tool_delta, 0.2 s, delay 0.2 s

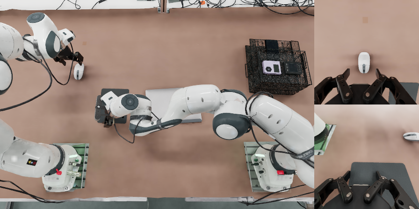R -306 1016 285, -54 84 7, 4 -6 100, 88. L -490 936 565, 0 100 -1, 100 0 0, 88. Camera 1022, -1 95 32, 100 1 0

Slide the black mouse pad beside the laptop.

R478525498496497504500 L500500500500500500500
